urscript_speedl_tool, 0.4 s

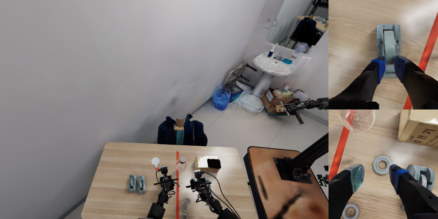R 212 1143 404, -7 74 67, 99 -4 15, 32. L -1 1166 407, -10 89 44, 98 0 22, 12. Camera 1278, 0 73 69, 100 1 0

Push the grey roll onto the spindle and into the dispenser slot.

speedl(in_tool([-0.053, 0.008, 0.092, -0.13, -0.27, 0.25]), a=5) # right
rq_move(90) # right
speedl(in_tool([0.001, 0.000, -0.001, 0.00, 0.00, 0.00]), a=5) # left
rq_move(255) # left
